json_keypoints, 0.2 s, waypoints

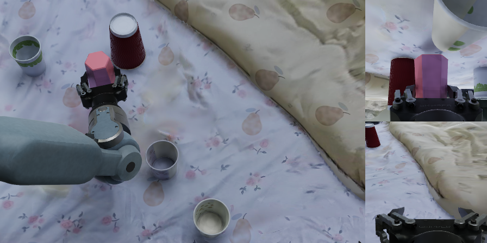R 309 -326 114, 80 22 -56, 29 -96 4, 104. L 664 232 85, 87 23 -44, -26 96 -1, 62. Camera 124 36 913, 45 1 -89, 2 -100 0
{"right": {"points": [213.1, -353.0, 181.3, 290.5, -267.1, 111.8, 326.9, -385.1, 116.1]}, "left": {"points": [559.4, 203.8, 136.9, 652.9, 271.3, 84.3, 674.6, 192.1, 85.2]}}

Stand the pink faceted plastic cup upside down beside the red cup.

{"left": {"points": [559.3, 206.5, 122.5, 655.1, 267.7, 71.2, 673.5, 202.6, 72.4]}}
